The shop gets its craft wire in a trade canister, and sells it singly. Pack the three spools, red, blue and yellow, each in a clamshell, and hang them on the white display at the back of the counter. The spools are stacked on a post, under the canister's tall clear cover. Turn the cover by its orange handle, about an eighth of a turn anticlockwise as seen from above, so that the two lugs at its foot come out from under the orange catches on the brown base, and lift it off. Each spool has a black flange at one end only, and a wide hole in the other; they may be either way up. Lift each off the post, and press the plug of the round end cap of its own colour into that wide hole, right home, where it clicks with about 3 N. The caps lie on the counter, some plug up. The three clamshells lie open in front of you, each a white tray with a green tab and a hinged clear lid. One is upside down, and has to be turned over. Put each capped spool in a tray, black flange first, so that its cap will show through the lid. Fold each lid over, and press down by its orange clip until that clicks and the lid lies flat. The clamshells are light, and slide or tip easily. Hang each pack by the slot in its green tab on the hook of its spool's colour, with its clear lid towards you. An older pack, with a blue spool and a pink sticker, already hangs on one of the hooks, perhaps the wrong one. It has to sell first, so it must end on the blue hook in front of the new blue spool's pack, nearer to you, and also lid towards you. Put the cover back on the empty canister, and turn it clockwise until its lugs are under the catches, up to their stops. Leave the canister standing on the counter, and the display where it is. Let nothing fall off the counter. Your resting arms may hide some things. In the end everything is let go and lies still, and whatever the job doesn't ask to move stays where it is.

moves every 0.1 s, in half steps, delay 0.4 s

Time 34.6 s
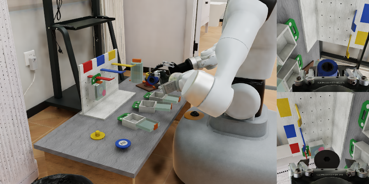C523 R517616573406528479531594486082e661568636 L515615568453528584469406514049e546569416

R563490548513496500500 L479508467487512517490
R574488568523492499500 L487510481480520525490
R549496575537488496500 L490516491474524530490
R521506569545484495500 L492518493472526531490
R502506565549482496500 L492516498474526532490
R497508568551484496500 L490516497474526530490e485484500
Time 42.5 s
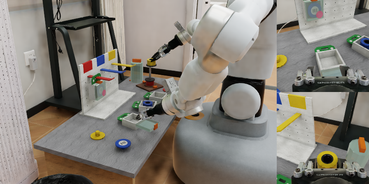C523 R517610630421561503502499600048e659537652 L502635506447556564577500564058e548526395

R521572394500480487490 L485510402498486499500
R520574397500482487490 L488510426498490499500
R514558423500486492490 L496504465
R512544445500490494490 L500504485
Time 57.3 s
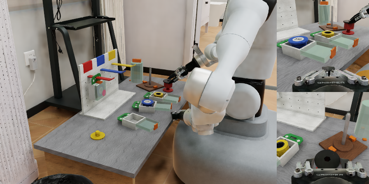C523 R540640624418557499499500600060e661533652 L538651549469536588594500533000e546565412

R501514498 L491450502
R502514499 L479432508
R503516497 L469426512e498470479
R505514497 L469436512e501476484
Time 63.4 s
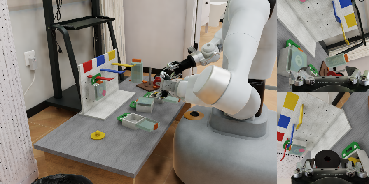C523 R525622589411541478531587537059e658547649 L517618557458528587514408536083e553563406

R479480458463514504490 L512478495515484471500
R482484470472510502490 L509480498513488479500
R489490488487506502490 L502488501507494490500
R494492498 L498494499
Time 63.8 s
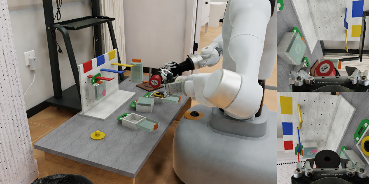C523 R520619579408533478533594503059e657559644 L521614556455528585482404522083e559564404

R496496505 L496496501
R497494503 L496498501
R497492503 L496498501
R497492503 L496498501
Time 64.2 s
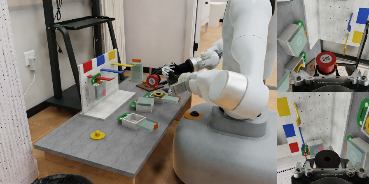C523 R518617573407528478532594486059e657566640 L523611555453528584469406515083e562565403

R498494501
R498496499
hold
hold
hold
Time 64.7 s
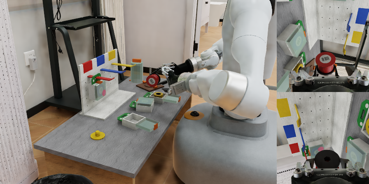C523 R517617574406528479531594486059e657566640 L523611555453528584469406514083e562565404

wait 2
L491506510
L481512522
L474512532
L470514537
L475512534
L481508530
L486506527
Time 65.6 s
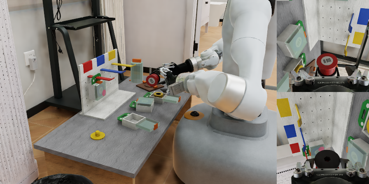C523 R517616574406528479531594486059e657566640 L520613558453528583469406514083e562568406

L488506528
L493504517
L498500506
hold
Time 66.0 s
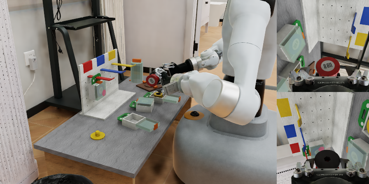C523 R517616573406528479531594486059e657566640 L516615564453528583469406514083e561574411

hold
L501498502500500500463
L501498502500500500463
L501498502502500501473
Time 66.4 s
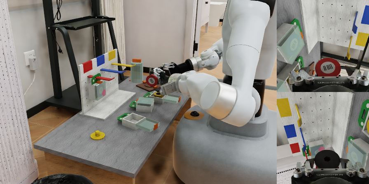C523 R517616573406528479531594486059e657566640 L514616567453528583469406514083e560576414

L500500500500500500488
L502500501500500500488
L502500501500500500488
hold
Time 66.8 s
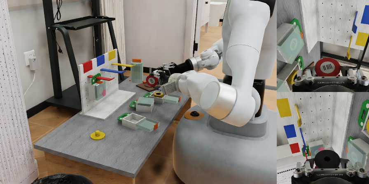C523 R517616574406528479531594486059e657566640 L514616567452528583469406514059e560577414

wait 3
R500500500500500500521
R500500500500500500521
R500500500500500500518
R500500500501500498506
hold
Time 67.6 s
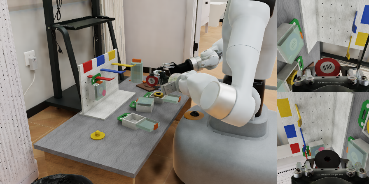C523 R517616574406528479531594486061e657566640 L514616567452528583469406514059e560577414

hold
R501504502
R501504502
R521498513 L489500480497502503490
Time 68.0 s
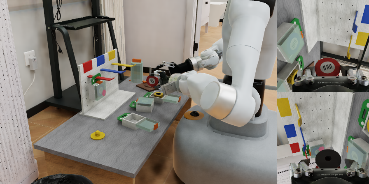C523 R517616573406528478531594486080e657566640 L515616567453528583469406514059e560577414

R541492523 L481502459494504505490
R561484547509496498500 L473508448483512516490
R568482568517494499500 L477510451474518524490
R537488586534492498500 L475508457471520529490
R508496588547490495500 L481510465470522531490
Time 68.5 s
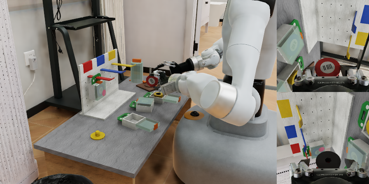C523 R520615575406528479531594486080e658562642 L514616565453528584470406515059e559574412

R484490591551490496500 L482510468468522530490
R480490590551490498500 L480510467468522530490
R477492591551490498500 L480508467470522531490
R479496594551490496500 L479510465469522528490e491468487
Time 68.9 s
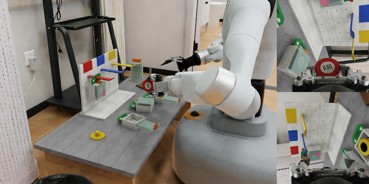C523 R529613589408533480533594504080e663544648 L509619555458536584490407535059e554563406

R477492591551490496500 L479512465469522528490e493472490
R477494593551490496500 L475506465470520531490
R477494591549490498500 L479510467470520531490
R477494593549492498500 L482508468470522531490
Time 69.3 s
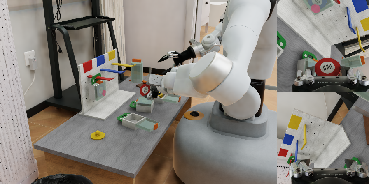C523 R526613606410542486533585540080e663535651 L506622549463546581517418555059e549555403

R479496594551492496500 L481510465469522528490
R479494592549490496500 L479510465469522528490
R479494594549490496500 L479510467470522531490
R478494596551492498500 L480510467470520531490
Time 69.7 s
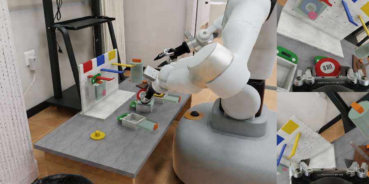C523 R521612624412547496531564570080e662531652 L503625542464556575543438566059e548549401

R478496589549492498500 L483510466471520529490
R479500586547492495500 L482510468471522529490
R484498570537494496500 L481512465469520528490
R489500553525496499500 L482510468471520529490
